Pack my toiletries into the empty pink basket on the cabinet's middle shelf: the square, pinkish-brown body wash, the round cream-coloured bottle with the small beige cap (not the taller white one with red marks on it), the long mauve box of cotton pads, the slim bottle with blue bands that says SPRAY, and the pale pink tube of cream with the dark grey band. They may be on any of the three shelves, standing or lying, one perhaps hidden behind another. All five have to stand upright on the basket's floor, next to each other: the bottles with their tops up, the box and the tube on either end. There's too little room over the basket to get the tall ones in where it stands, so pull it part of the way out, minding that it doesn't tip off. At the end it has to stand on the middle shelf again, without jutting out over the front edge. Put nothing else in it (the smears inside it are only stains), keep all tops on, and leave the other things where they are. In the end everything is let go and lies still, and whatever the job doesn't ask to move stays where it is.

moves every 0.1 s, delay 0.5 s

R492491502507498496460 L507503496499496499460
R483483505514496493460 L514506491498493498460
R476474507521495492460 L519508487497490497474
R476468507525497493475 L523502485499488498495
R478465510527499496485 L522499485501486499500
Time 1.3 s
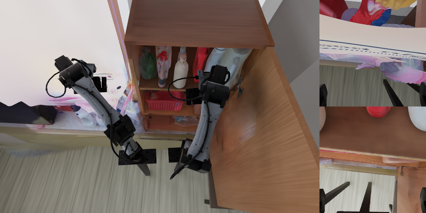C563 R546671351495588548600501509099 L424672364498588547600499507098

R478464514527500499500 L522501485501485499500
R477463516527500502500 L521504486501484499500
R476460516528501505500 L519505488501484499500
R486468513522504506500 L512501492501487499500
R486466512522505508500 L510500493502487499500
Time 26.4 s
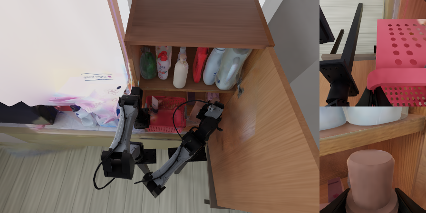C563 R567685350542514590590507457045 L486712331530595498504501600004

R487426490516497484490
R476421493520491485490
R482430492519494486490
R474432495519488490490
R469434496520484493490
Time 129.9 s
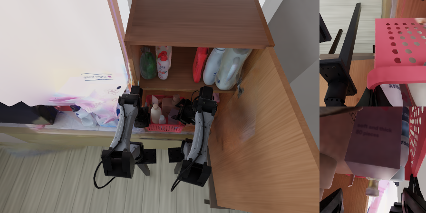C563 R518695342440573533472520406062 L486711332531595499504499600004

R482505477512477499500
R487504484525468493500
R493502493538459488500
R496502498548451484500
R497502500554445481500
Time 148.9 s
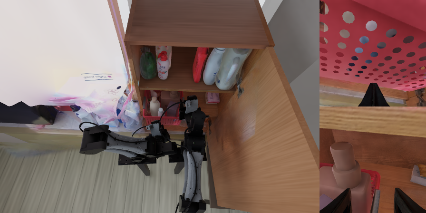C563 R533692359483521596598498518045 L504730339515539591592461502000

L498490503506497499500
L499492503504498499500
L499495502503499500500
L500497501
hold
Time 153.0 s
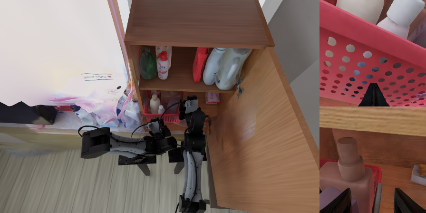C563 R533692359483521596598498518045 L503723345510525596589455503000

L501506506498501498500
L501506506
L500507506
L500507506498501499500
L499507507
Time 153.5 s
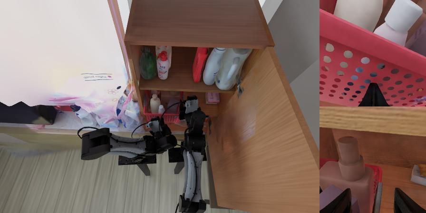C563 R533692359483521596598498518045 L504722346509525596589454503000

L499508507498501499500
L499508508498500499500
L499508508
L499508509497501499500
L499509510497501499500
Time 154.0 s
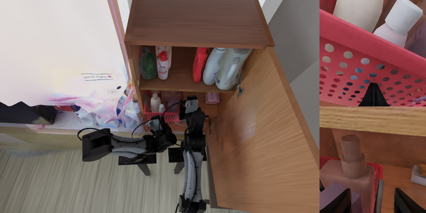C563 R533692359483521596598498518045 L504722348510526596588453504000

L500509511497501499500
L500509511
L500509511498502499500
L501509512498502499500
L502510513498502499500
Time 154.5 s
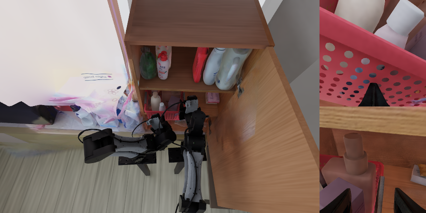C563 R533692359483521596598498518045 L504722351509526596586450506000

L502510513498502498500
L500500500500500500500
L500500500500500500500
L500499496
L499498499
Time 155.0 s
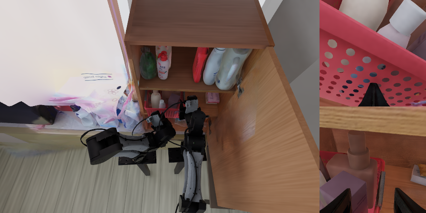C563 R533692359483521596598498518045 L504723354506526596586449509000

hold
L501498500
L502498500
L502497501
L502497502
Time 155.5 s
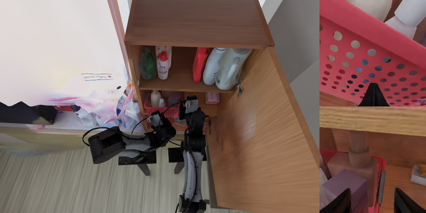C563 R533692359483521596598498518045 L503724354504528596587452510000

L502498503
L503498505501500497500
L503498506501501497500
L503499507
L503500507
L504502506499502499500
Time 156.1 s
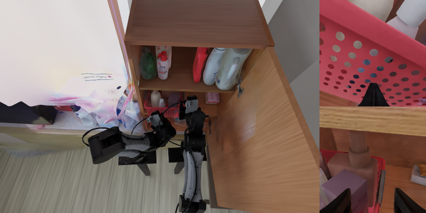C563 R533692359483521596598498518045 L503724354504528596587452510000

L504502508
L504502509499502498500
L505502510499502498500
L505502510500502497500
L505502510500502498500
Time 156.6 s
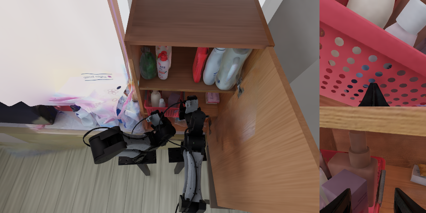C563 R533692359483521596598498518045 L503723356503526596586450511000

L505501511500503498500
L505501510499503498500
L505502510499503498500
L505503510499503498500
L505502511499503498500
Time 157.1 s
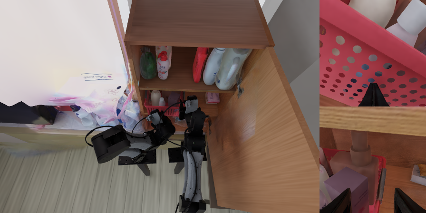C563 R533692359483521596598498518045 L503723358502526597585448512000

L505502511499503499500
L505502511499503499500
L506502511499503499500
L507502511499503499500
L508501511499504498500
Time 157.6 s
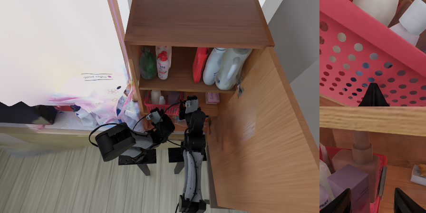C563 R533692359483521596598498518045 L503723360502525597583446513000

L508501512499504498500
L509501512499504498500
L509501512500504498500
L509500512500504498500
L509500512499505498500
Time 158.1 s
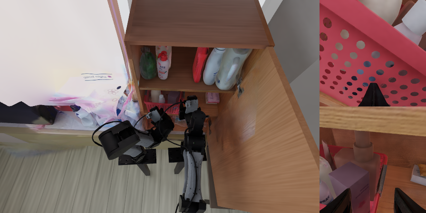C563 R533692359483521596598498518045 L502724362500525597582445514000

L510500512499505498500
L510500513499505498500
L500500500500500500500
L500500500
hold
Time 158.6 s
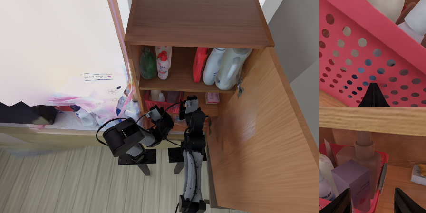C563 R533692359483521596598498518045 L502724365499525597581443515000

hold
hold
L504501494500502501500
L509502489500504502500
L517504487500509503500
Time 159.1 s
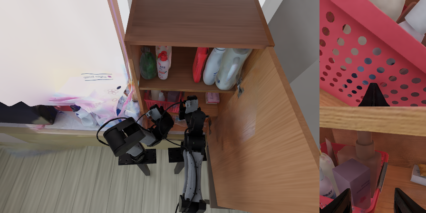C563 R533692359483521596598498518045 L502724365499525597581444515000

L520506487500513505500
L521508490500515506500
L525511492500518508500
L523511495499516507500
L522508498500515505500
L516504501500511503500
L512503503500508502500
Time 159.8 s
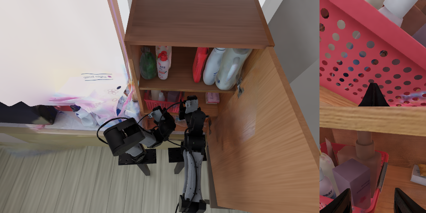C563 R533692359483521596598498518045 L509724362508524597583444507000

L509501504500506501500
L507500506500505501500
L507500507501504501500
L507499507501504500500
L508499507501504500500
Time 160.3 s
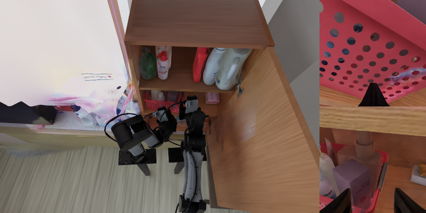C563 R533692359483521596598498518045 L514727361519526595586450497000

L507497507501504499500
L508497507501504499500
L508498507501504500500
L508499507501504500500
L507499507501504500500
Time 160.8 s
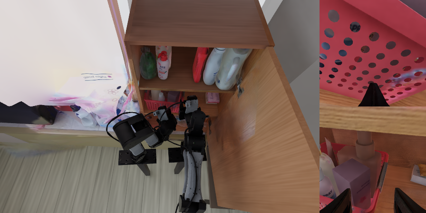C563 R533692359483521596598498518045 L514727363519527594587451496000

L507499509501503500500
L506499510
L506499511
L506499512
L506499512
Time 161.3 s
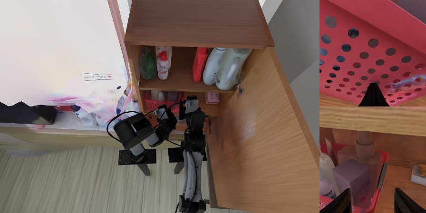C563 R533692359483521596598498518045 L515727364520526595587450496000

L505498513
L504499513
L504499514
L503499513
L502499513
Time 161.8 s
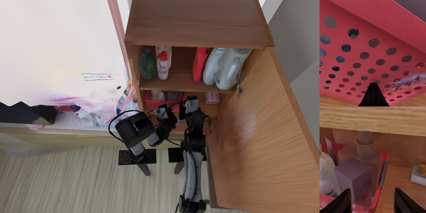C563 R533692359483521596598498518045 L515727365521526594586449494000

L501499511
L501499511
L499499501
L498499491
L494498483500500501540
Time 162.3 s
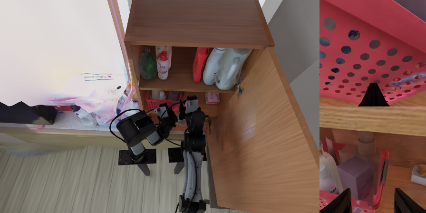C563 R533692359483521596598498518045 L516727367523526594586449493000

L490498478500499501540
L486501478500499501525
L486507484498498503500
L486510487498498504500
L486508489498499503500
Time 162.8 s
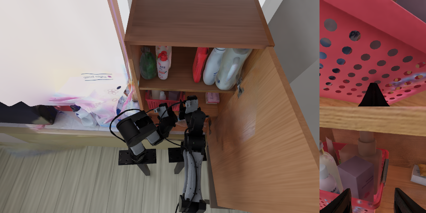C563 R533692359483521596598498518045 L517726365523525594586449493015

L486508489498499503500
L487507490498499503500
L489507490498500502500
L489509490498500503500
L489510491498500503500
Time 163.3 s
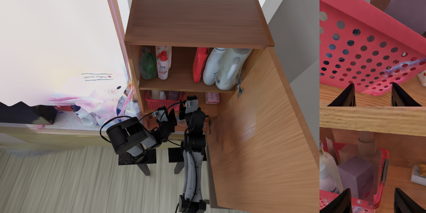C563 R533692359483521596598498518045 L514724360523524594585449492040

L492510493498500503500
L493509495498500503500
L494509496498500503500
L495508497498500503500
L495508497498501502500
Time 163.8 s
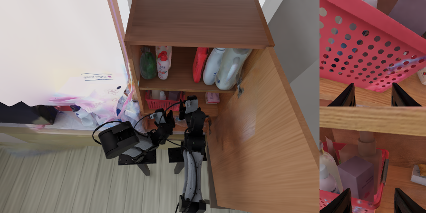C563 R533692359483521596598498518045 L512723357522523595585448492040

L496508497
L497506497
L499504498
L500502499
hold
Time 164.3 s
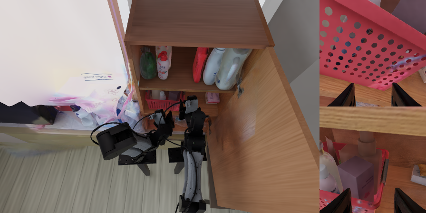C563 R533692359483521596598498518045 L511724356522524595586449493040

hold
L502500500
hold
hold
hold
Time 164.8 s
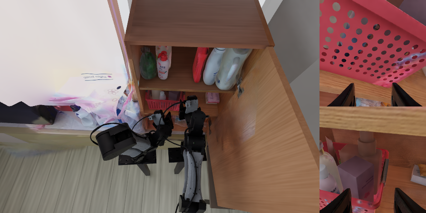C563 R533692359483521596598498518045 L510725356521525594587450494040

hold
hold
hold
hold
hold
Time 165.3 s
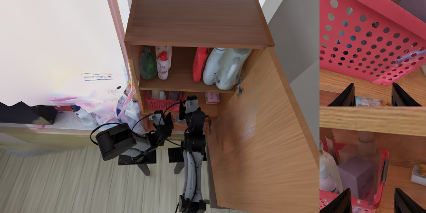C563 R533692359483521596598498518045 L510726355523526594586450493040

hold
hold
hold
hold
hold
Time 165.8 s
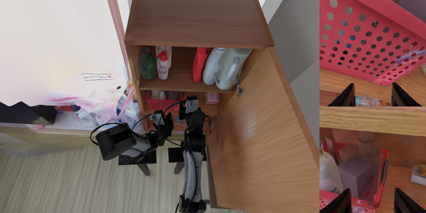C563 R533692359483521596598498518045 L510726355523526594586450493040

hold
hold
hold
hold
hold
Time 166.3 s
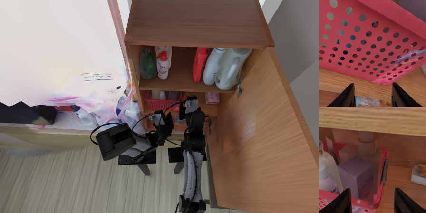C563 R533692359483521596598498518045 L510726355523526594586450493040

done
